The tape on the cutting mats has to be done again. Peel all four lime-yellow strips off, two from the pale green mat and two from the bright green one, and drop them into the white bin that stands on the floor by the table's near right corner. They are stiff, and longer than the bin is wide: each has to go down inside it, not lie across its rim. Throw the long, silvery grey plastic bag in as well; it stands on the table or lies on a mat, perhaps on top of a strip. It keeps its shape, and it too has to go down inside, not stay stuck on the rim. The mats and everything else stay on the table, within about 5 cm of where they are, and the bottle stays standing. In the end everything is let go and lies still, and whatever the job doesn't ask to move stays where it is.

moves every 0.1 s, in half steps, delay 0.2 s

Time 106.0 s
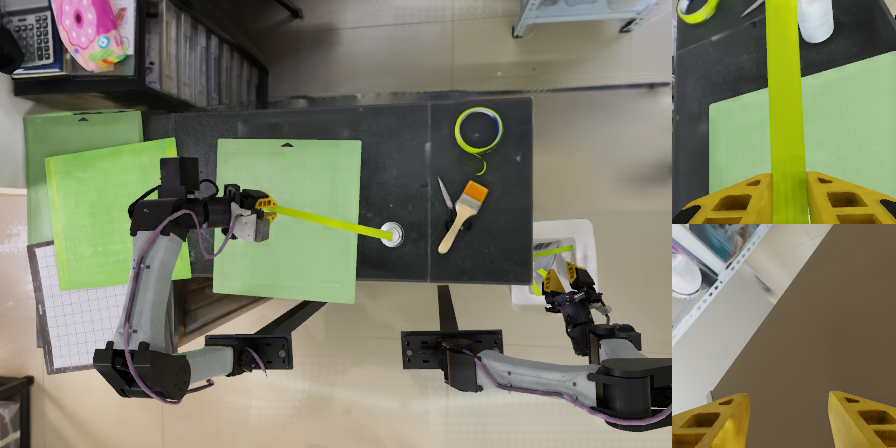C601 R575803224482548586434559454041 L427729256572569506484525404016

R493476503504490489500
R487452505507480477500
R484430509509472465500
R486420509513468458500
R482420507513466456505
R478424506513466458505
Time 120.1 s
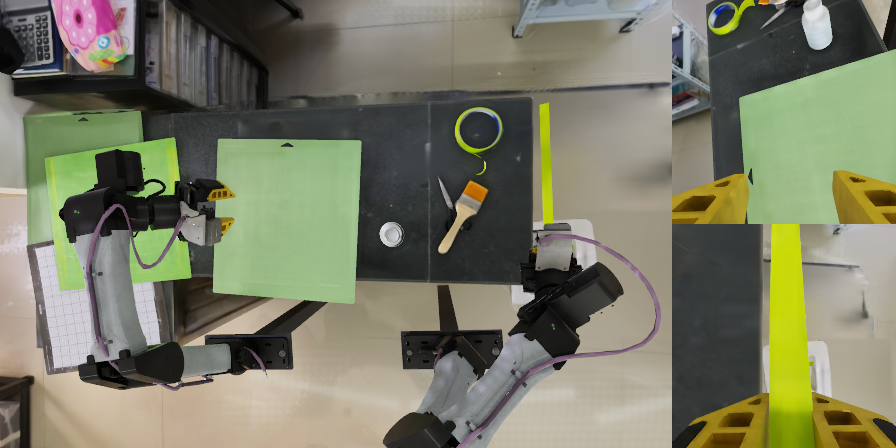C601 R557745237513587547599484502016 L415707257572569507483527405042

R561562472448496495500 L502498488
R545536479462494494500 L502498490
R542538474462492494500 L502496490
R545542471460492496500 L502496490
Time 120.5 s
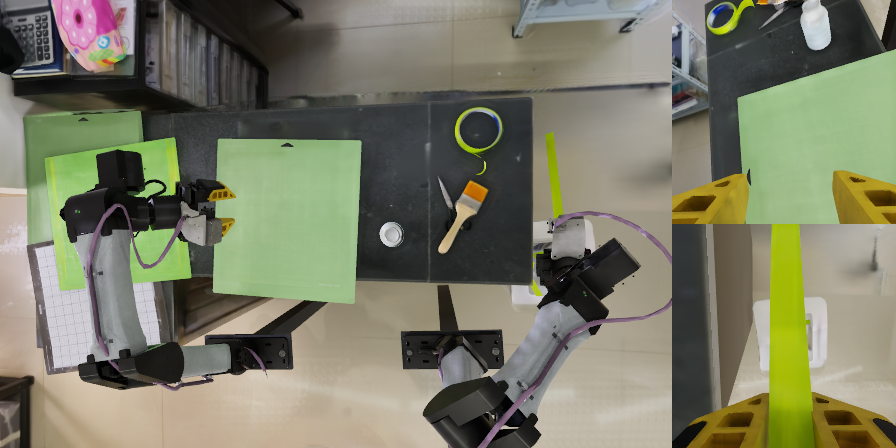C601 R565757234513596523599486506016 L415707256572569507483527405042

R539534478466494497500 L502496490
R539544471462492498500 L502496490
R540548465457490499500 L502496490
R536538473465492499500 L502496490
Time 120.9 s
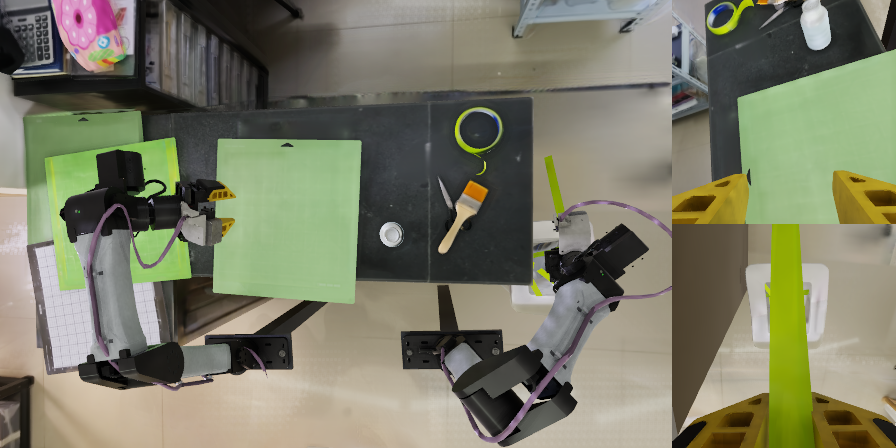C601 R570764232512599508599487511016 L415707256572569507483527405042

R534546466461492500500 L502496490
R535548460457490499500 L502496490
R533536470464492499500 L502496490
R531546461457490499500 L502496490
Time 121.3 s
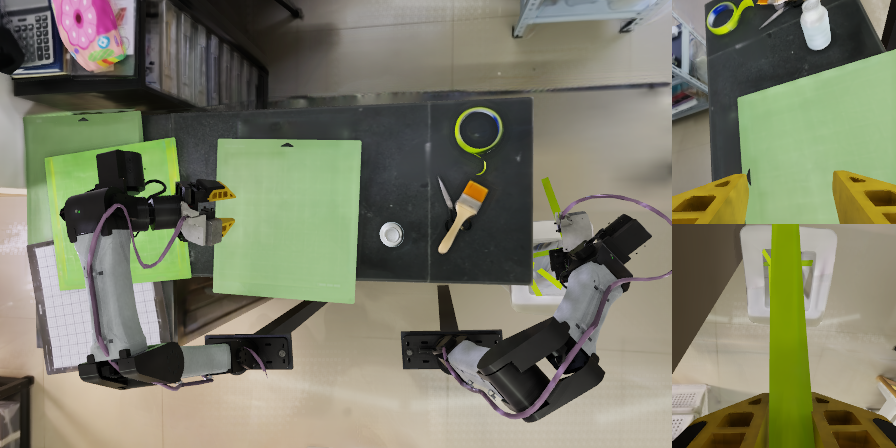C601 R575773228512599490598490517016 L415707256572569507483527405042

R530548455453488500500 L502496490
R536560452447486499500 L502496490
R534568446441484500500 L502496490
R528564446443482498500 L502496490
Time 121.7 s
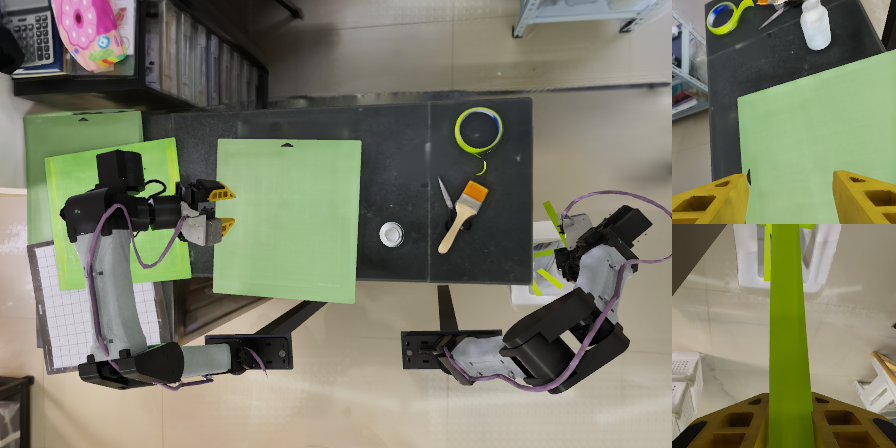C601 R580782224513595473597493521016 L415707256572569507483527405042

R524554454449482498500 L502496490
R520542461458484497500 L502496490
R518526471468488497500 L502498490
R515520479476490497500 L502498490
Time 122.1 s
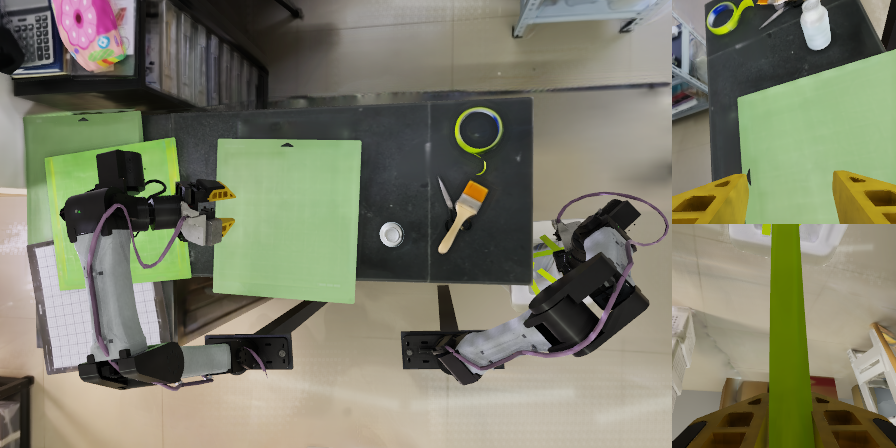C601 R583795218515586452596499528016 L415707256572569507483527405042

R510518484482492498500 L502498490
R507520487484492501500 L502498490
R502520488485492501500 L502498490494500499500
R502518488485494501500 L502500490494500499500
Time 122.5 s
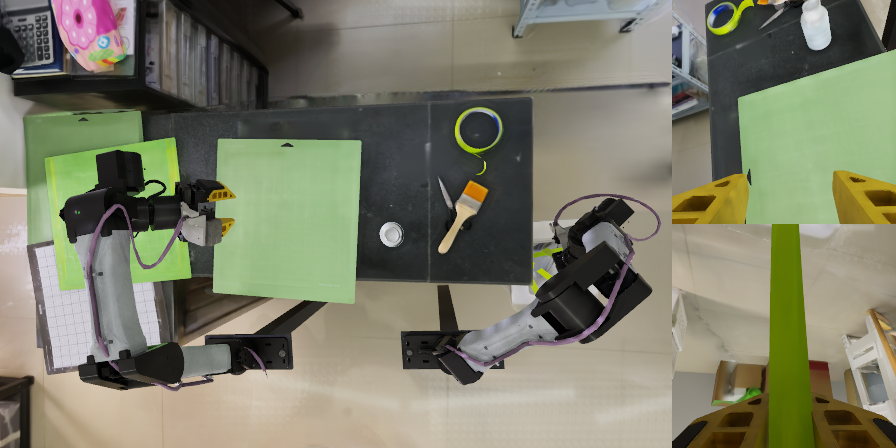C601 R585799216518582446595499531016 L415707256572569507483527405042

R503514486487494501500 L502500490494500499500
R503514486487494503500 L502498490494500499500
R501514486487494503500 L502498490494500499500
R500510488487494503500 L502500490494500499500
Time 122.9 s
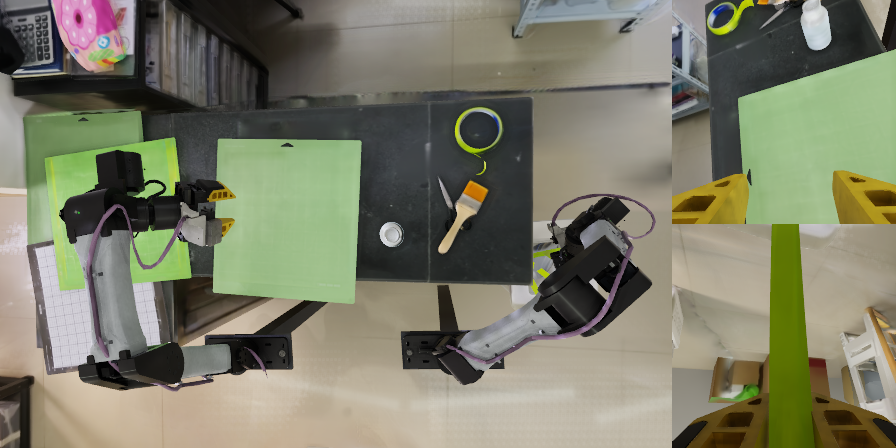C601 R585803216520580444595499532016 L415707256572569507483527405042

R500506488489496504500 L502498490494500499500
R500500488489496504500 L502500490494500499500
R500498488489496504500 L502500490494500499500
R499500487489496504500 L502500490494500499500
